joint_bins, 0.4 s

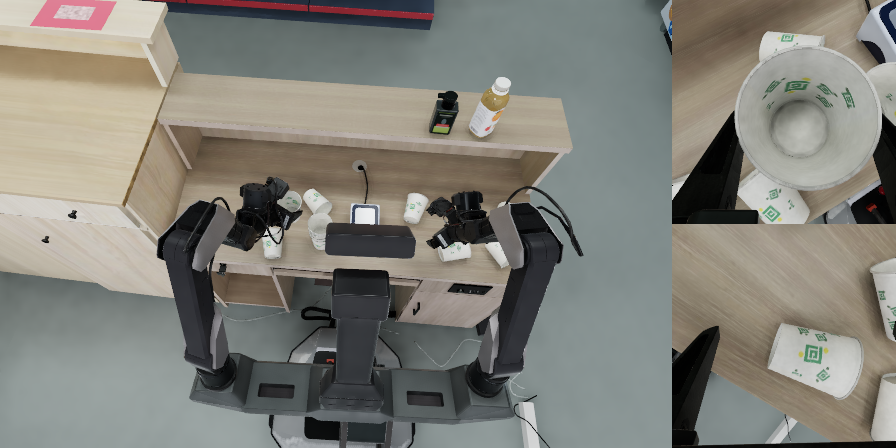R joints 10 105 -44 -13 1 -33, 373 -272 128, 44 13 -89, 58 -79 17, 106. L joints -16 102 -39 -37 -10 15, 405 183 199, 66 -43 -62, -54 -84 1, 67. Camera -142 45 1158, 46 0 -89, 2 -100 1

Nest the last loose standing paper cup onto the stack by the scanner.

128 128 128 128 128 128 255 122 124 123 137 135 125 135
